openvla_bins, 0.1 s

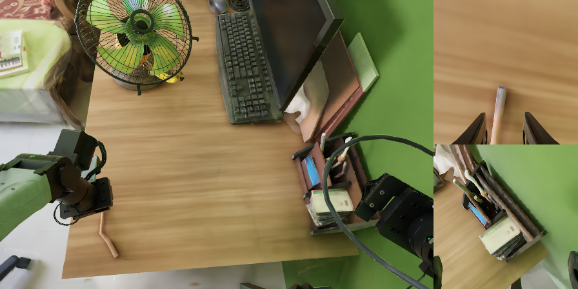R 272 90 386, 23 -18 96, 85 51 -10, 98. L -281 148 629, -3 43 90, 96 -25 15, 29. Camera 675, 3 -43 -90

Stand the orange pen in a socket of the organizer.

128 128 128 128 128 128 255 128 129 129 128 128 128 76
